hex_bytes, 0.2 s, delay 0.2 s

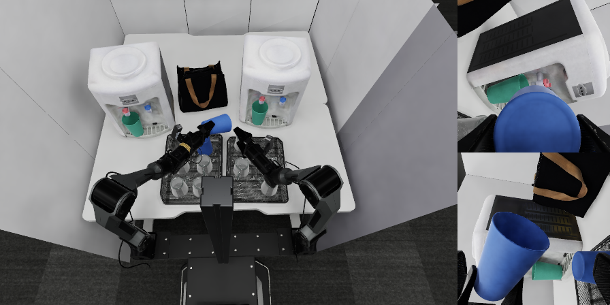R 48 867 532, -58 7 81, 14 99 2, 99. L -73 835 553, 56 19 81, 39 -92 -6, 60. Camera 1091, 1 88 47, 100 -1 0

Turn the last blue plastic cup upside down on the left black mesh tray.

8B490E8487388015D50108DB6BA7E29F56F3A66800
